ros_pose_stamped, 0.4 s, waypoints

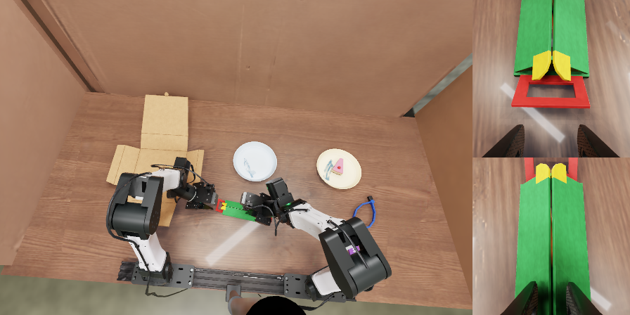R 239 -23 33, 10 62 -78, 99 -15 1, 21. L 257 125 18, -10 -69 -72, -99 13 1, 36. Camera 17 28 932, 44 2 -90, 8 -100 2
right_pose: {position: {x: 0.2386, y: -0.0229, z: 0.0332}, orientation: {x: -0.713, y: -0.617, z: -0.254, w: 0.215}}
right_gripper: {position: 0.0205}
left_pose: {position: {x: 0.2572, y: 0.1249, z: 0.0184}, orientation: {x: 0.615, y: -0.694, z: 0.243, w: 0.284}}
left_gripper: {position: 0.0358}

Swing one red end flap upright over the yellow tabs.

right_pose: {position: {x: 0.2357, y: -0.0254, z: 0.0294}, orientation: {x: -0.718, y: -0.616, z: -0.247, w: 0.211}}
right_gripper: {position: 0.0189}
left_pose: {position: {x: 0.2575, y: 0.1209, z: 0.0204}, orientation: {x: 0.614, y: -0.698, z: 0.241, w: 0.278}}
left_gripper: {position: 0.0355}
